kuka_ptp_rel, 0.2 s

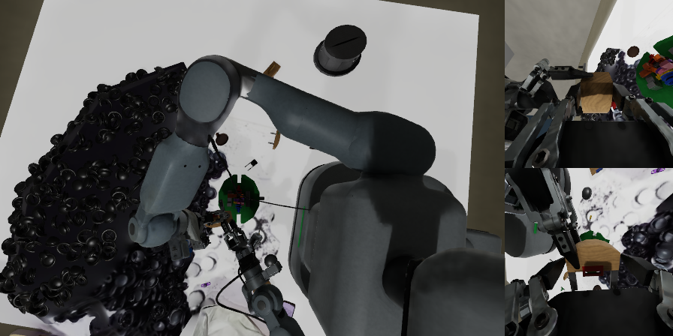R joints 35 79 -90 83 43 -33 -70, 353 8 334, -37 -3 -93, 84 42 -35, 99. L joints 82 -40 7 -118 51 -5 -7, 328 -6 338, 61 -77 -20, -36 -4 -93, 47. Camera 246 -89 1187, 2 -12 -99, -99 -16 0

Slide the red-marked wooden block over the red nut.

R: PTP_REL {A1 0.74, A2 0.67, A3 -1.84, A4 0.22, A5 1.75, A6 0.71, A7 1.58}
R: GRIP(99.6)
L: GRIP(3.7)
